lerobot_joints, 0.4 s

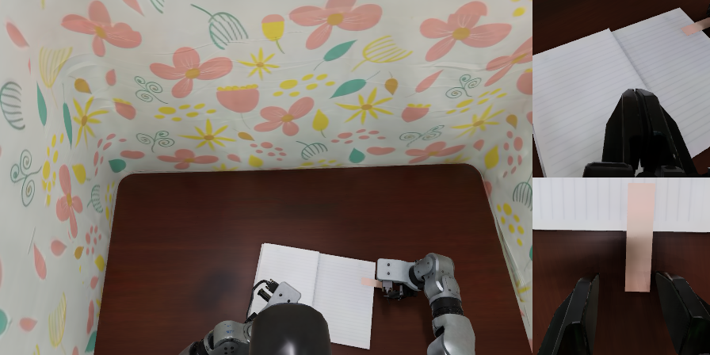R joints -49 -59 37 35 5 -4 75, 280 -243 19, 2 38 -93, 99 -14 -4, 39. L joints -27 30 -33 -47 -69 62 49, 230 -11 91, 65 -51 -56, -61 -80 1, 0. Camera -48 32 1135, 49 3 -87, 3 -100 -1
{"right_j1.pos": -48.6, "right_j2.pos": -58.6, "right_j3.pos": 37.3, "right_j4.pos": 35.1, "right_j5.pos": 5.4, "right_j6.pos": -3.5, "right_j7.pos": 75.5, "right_grip.pos": 47, "left_j1.pos": -27.1, "left_j2.pos": 30.3, "left_j3.pos": -33.3, "left_j4.pos": -46.9, "left_j5.pos": -68.7, "left_j6.pos": 61.8, "left_j7.pos": 49.3, "left_grip.pos": 0}

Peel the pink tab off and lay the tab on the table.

{"right_j1.pos": -49.3, "right_j2.pos": -59.1, "right_j3.pos": 36.8, "right_j4.pos": 34.5, "right_j5.pos": 5.5, "right_j6.pos": -2.6, "right_j7.pos": 75.2, "right_grip.pos": 49, "left_j1.pos": -32.8, "left_j2.pos": 18.0, "left_j3.pos": -45.2, "left_j4.pos": -32.7, "left_j5.pos": -60.0, "left_j6.pos": 61.2, "left_j7.pos": 50.4, "left_grip.pos": 0}
